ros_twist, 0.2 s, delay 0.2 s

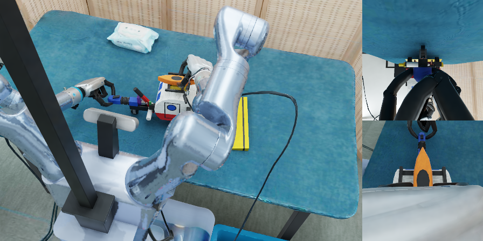R 409 -67 207, -9 73 -68, 99 15 3, 27, tips -7 98 113, -25 119 141, -25 80 84, -39 82 69, -57 80 62. L 375 169 68, 12 -86 -50, 99 14 0, 27, tips 26 93 114, 56 115 139, 46 80 85, 53 84 62, 67 80 48. Camera -353 -277 1058, 57 15 -80, 27 -96 1

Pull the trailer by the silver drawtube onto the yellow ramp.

right_twist: {linear: {x: -0.001, y: -0.003, z: 0.001}, angular: {x: 0.00, y: 0.00, z: 0.00}}
right_gripper: {position: 0.000}
right_thumb: {thumb_x: 0.000, thumb_y: 0.000, thumb_z: 0.000}
right_index: {index_x: 0.000, index_y: 0.000, index_z: 0.000}
right_middle: {middle_x: 0.000, middle_y: 0.000, middle_z: 0.000}
right_ring: {ring_x: 0.000, ring_y: 0.000, ring_z: 0.000}
right_little: {little_x: 0.000, little_y: 0.000, little_z: 0.000}
left_twist: {linear: {x: 0.000, y: 0.001, z: -0.002}, angular: {x: 0.00, y: 0.00, z: 0.00}}
left_gripper: {position: 0.000}
left_thumb: {thumb_x: 0.000, thumb_y: 0.000, thumb_z: 0.000}
left_index: {index_x: 0.000, index_y: 0.000, index_z: 0.000}
left_middle: {middle_x: 0.000, middle_y: 0.000, middle_z: 0.000}
left_ring: {ring_x: 0.000, ring_y: 0.000, ring_z: 0.000}
left_little: {little_x: 0.000, little_y: 0.000, little_z: 0.000}
